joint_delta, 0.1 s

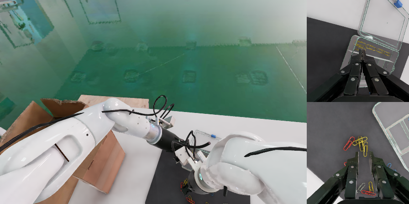R joints 93 -82 -89 79 -116 -75 118, 381 -6 45, 11 13 -99, 69 -72 -1, 18. L joints -84 76 62 -27 85 57 -97, 511 15 36, 19 -54 -82, 18 -80 57, 0. Camera 225 20 713, 60 25 -76, 26 -96 -12

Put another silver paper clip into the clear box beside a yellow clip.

R516497489524521486432501 L501503503503503501500500
